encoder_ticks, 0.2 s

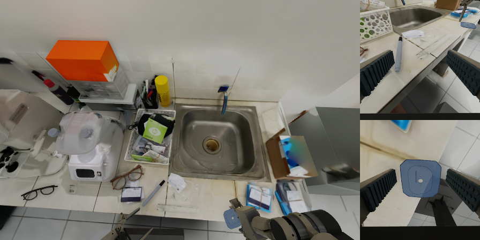R joints 15 61 103 78 -39 31 81, 383 -451 12, 1 0 -100, -95 -32 -1, 72. L joints -81 -113 165 -91 41 51 -27, 379 -96 56, 60 -68 -42, -75 -67 0, 75. Camera 441 -234 729, 47 2 -88, 2 -100 -1
2213,2743,3217,2934,1609,2406,2967,72,1123,761,3927,1015,2519,2623,1737,75

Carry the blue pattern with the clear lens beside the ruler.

2208,2744,3217,2933,1609,2402,2967,67,1123,761,3927,1015,2519,2623,1737,76
